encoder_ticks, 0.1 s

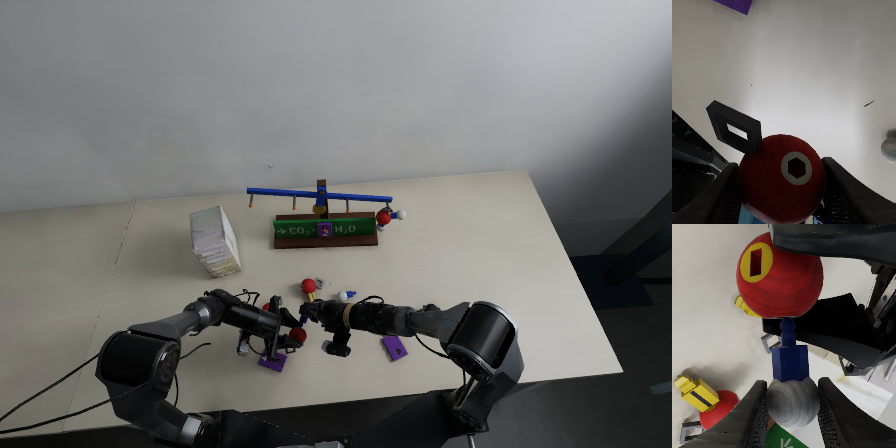R joints 47 99 -37 -33 -26 -85, 243 39 114, 37 75 -56, -3 61 79, 29. L joints -17 102 -37 -67 53 -59, 196 75 86, -14 -71 -69, 98 -1 -19, 45. Camera -87 -25 983, 56 -3 -83, -9 -100 -3
2582,3179,1622,1667,1756,1076,29,1857,3204,1623,1285,2655,1380,45

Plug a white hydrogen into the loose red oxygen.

2569,3175,1621,1632,1757,1094,0,1857,3204,1622,1285,2656,1380,0
